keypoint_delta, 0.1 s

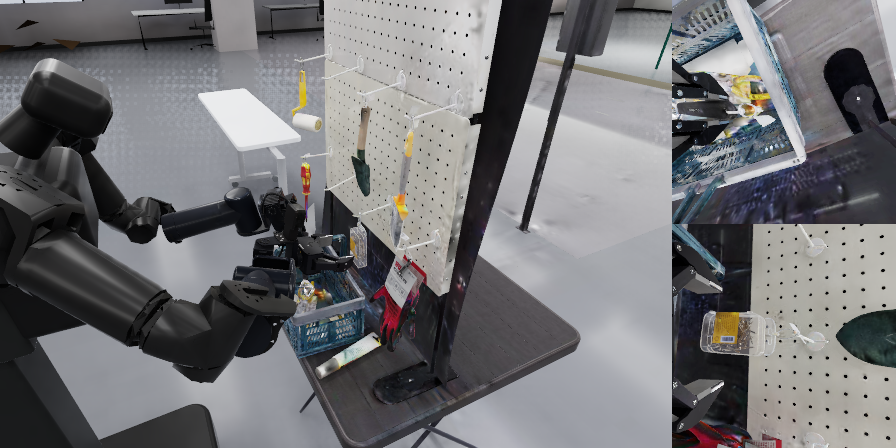R 16 591 833, 85 19 49, 50 0 -87, 92. L -96 741 995, 34 94 4, 94 -34 -2, 21. Camera 889, 0 53 85, 100 0 0

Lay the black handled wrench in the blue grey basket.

R520499512497499505502499497 L515527503473510481512494476
